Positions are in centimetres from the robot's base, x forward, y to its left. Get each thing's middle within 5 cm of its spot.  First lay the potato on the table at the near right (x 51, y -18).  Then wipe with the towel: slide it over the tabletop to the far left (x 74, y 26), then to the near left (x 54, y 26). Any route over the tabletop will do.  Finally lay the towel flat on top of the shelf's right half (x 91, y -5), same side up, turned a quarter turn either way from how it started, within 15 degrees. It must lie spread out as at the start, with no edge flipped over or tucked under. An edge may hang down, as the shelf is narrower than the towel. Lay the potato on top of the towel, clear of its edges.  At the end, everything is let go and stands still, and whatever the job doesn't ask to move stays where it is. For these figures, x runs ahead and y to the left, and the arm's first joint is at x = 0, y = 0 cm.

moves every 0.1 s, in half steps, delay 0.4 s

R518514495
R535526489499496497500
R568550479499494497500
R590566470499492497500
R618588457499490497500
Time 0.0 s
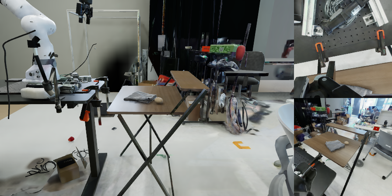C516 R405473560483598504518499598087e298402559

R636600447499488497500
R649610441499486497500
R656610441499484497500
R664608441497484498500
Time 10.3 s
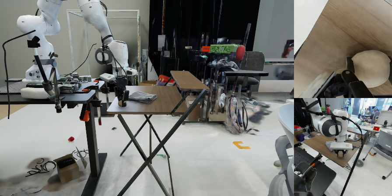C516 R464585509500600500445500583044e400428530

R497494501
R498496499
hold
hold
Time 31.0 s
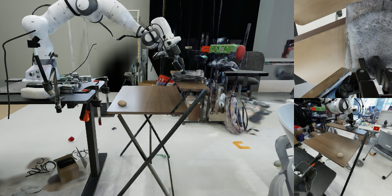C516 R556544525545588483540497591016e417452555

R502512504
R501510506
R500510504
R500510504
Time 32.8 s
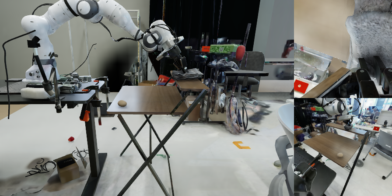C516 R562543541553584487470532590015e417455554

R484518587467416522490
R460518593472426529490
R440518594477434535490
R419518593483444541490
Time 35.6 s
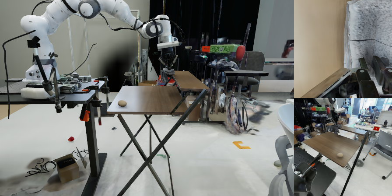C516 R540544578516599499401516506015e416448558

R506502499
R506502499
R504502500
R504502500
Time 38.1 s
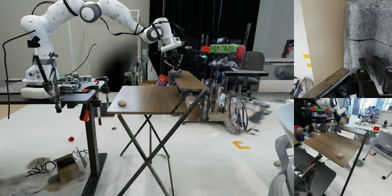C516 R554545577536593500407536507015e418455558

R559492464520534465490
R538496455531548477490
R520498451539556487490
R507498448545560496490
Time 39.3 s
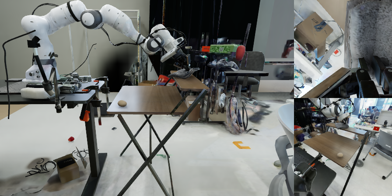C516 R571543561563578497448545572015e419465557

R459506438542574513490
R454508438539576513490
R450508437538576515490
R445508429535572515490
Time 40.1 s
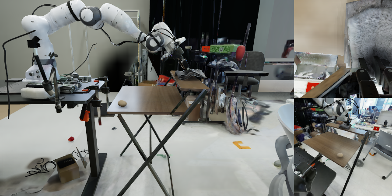C516 R567544544556582490509506599015e419463556

R439512428504524512490
R444510438502520511490
R448508448502516508490
R455506462502512508490
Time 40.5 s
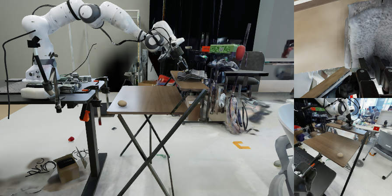C516 R564545534552584484531499595015e419461556

R460504474503510507490
R466504483503508507490
R468504487504506505490
R470504488504506505490
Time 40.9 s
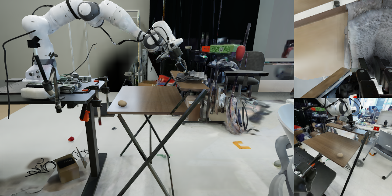C516 R560546527549585481536500593015e418459555

R470504488504506505490
R471506489504506505490
R473512490501504506490
R478518493
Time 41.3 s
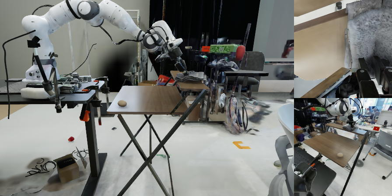C516 R560546527549585481537500593015e418458555

R485518498
R493514500
R499508502
R503504502
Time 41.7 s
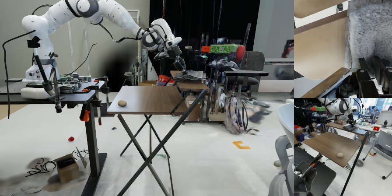C516 R557545525547586481539499592015e417454555

R503502502
R504502500
R504502500
R504502500
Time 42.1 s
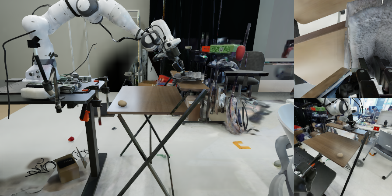C516 R556546525546587480539500592015e417454555

R504502500
R504502500
R504502500
R504502500
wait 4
R498480499501500498540
R493458500501500498540
R475440498500496500540
R454424497501492503540
R418434495501480506540
R385448495500470507540
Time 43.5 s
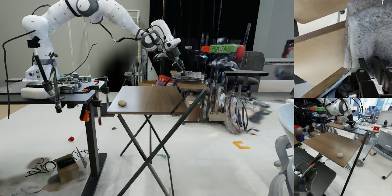C516 R556546525546586480539500592021e417453555

R344470495502458511533
R312484496504452512523
R288494497505450515514
R277500500504452517505
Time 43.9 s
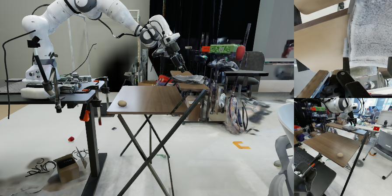C516 R553538523549585482534500594064e414444553

R274510500503462518500
R279522501501472520500
R285534498500482522500
R292540498499486523500
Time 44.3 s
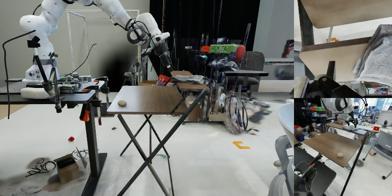C516 R534540519547588491518500598087e406430545

R300544493500490522500
R308544491500492522500
R321548490501492517500
R336550490500492514500
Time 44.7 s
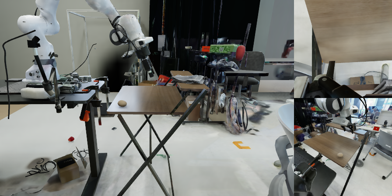C516 R502548514536593497507500600087e394418537

R361548494500492507500
R385544498500492504500
R417532504500492500500
R441524507500492500500
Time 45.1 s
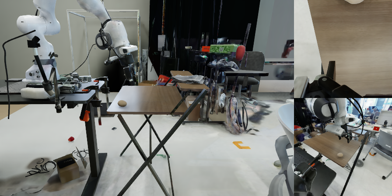C516 R477559510526597498506500600087e389414533

R466510512501492498500
R482500513499492497500
R494492513499492497500
R497490512499492497500
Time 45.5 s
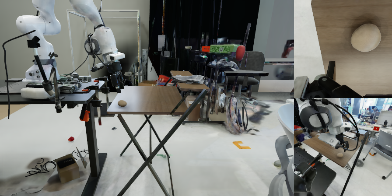C516 R463566508523597498506500600087e388414530

R497488512499492497500
R498488511499492497500
R496490510501494498500
R495490504
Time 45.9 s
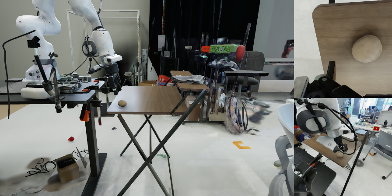C516 R460568508523597498506500600087e388415529

R494490501
R496490500
R497492501
R499496502
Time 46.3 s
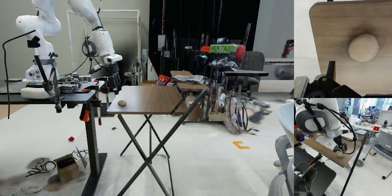C516 R461568509524597499504500600087e387415528

hold
hold
hold
hold
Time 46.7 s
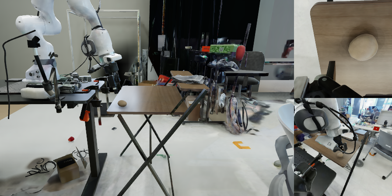C516 R460567509525597499503500600087e386414528

R504522500
R509542501
R513564501
R519580500
R528590497
R533596493
R534586491
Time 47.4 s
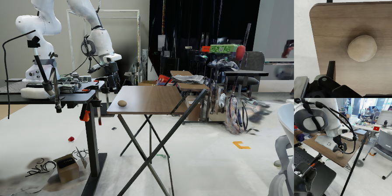C516 R460568510524597500503499600087e387415528

R533574490
R528552489
R522536488
R519524489
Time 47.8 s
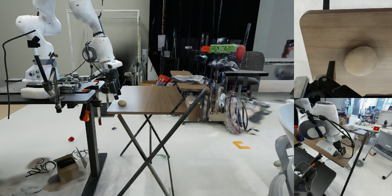C516 R460579511523597501503498600087e392422525

R516518489
R515516488
R514516490
R512516493
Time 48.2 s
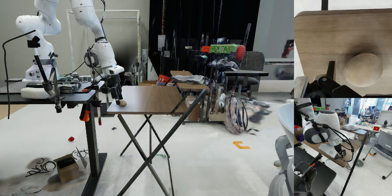C516 R462583511523597502503498600087e396427523

R508514495
R506508499
hold
hold
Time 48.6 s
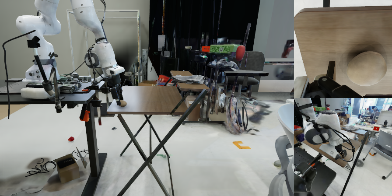C516 R463584510524597500503499600087e397428524

R498496499
R497496501
R497496501
R497496501
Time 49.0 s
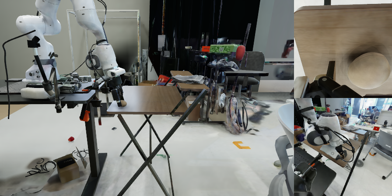C516 R464586510524597500503500600087e398429524

R497496501
R497496501
R497496501
R497496501
R497496501
R497496501
R497496501
R497496501
R497496501
R494498501
R494498501
R494500501
R496500502500500500460
R497500501500500500460
R499500502500500500460
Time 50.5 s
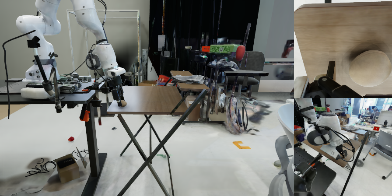C516 R464585510524597499503500600087e398429524

R500500500500500500460
R502500501500500500460
R503500499500500500460
R502500501500500500460
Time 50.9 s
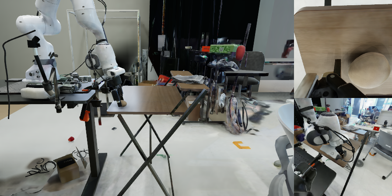C516 R464585510524597499503500600063e398429524

R502500501500500500460
R500500500500500500460
R500500500500500500460
hold
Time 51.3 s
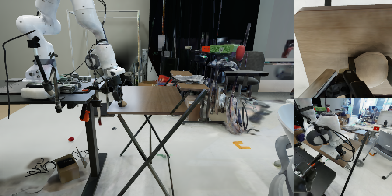C516 R464585510524597499503500600041e398429524

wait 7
R506478502
R512454503
R530418509
R540390519
R569372533501500498490
R593364543500500496490
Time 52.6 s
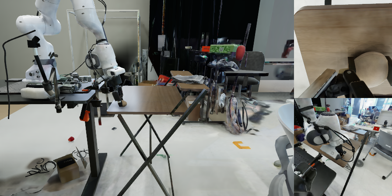C516 R465584509525597499503500600041e397427525

R623372553502500494490
R644386557503500492490
R660398555501502491490
R667408550501502491490
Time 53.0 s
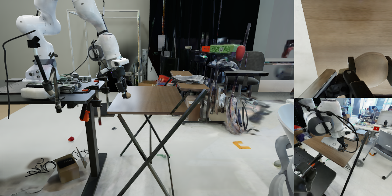C516 R472570510526596499503501600041e393420529

R671418548501502491490
R677424547501502491490
R682440545500500488490
R690458545499500487490
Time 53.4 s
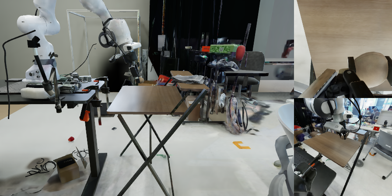C516 R492551519532595499503500600041e391414538

R694482546499500487490
R697498545499500487490
R693514543499500487490
R690522541498500485490
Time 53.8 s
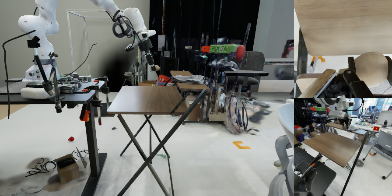C516 R518534528539592499503500600041e396417544

R665546532499500487490
R644566528498500489490
R610586518497500493490
R585596512
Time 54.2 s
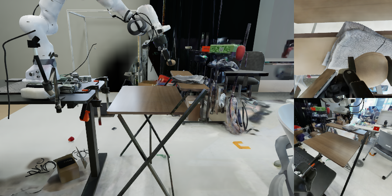C516 R542529535546589499504499600041e405429547

R562586507
R546572506
R535548505
R525530506
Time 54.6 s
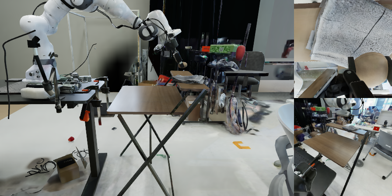C516 R555535538549587499504499600041e413443548

R519520507
R515516507
R510518506
R507520507
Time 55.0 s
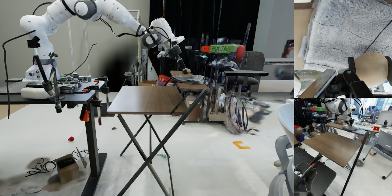C516 R560544538550587499504499600041e417454549

R507518507
R508512505
R506504502
R504498498
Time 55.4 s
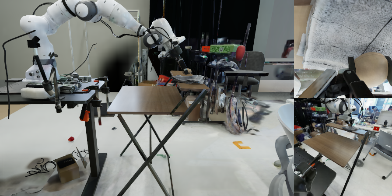C516 R561544538550587498504500600041e418457549

R502496497
R499496497
hold
hold
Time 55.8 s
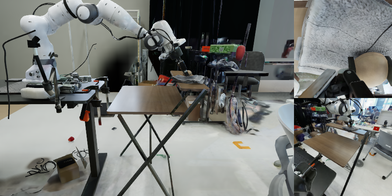C516 R562546539550587498504501600041e418459550

R496500500
R496500500
R496500500
R496500500
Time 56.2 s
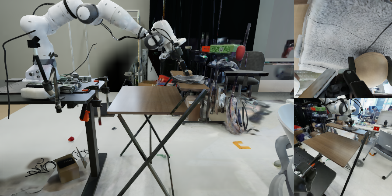C516 R563546539550587498504501600041e418460550

R496500500
R496500502
R496500502
R496500502
R496500502
hold
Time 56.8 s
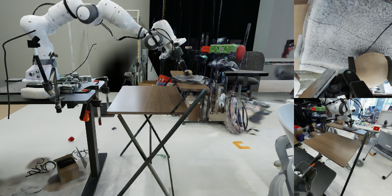C516 R563546538550587498504501600041e418460550

hold
hold
R499496502
R499496502
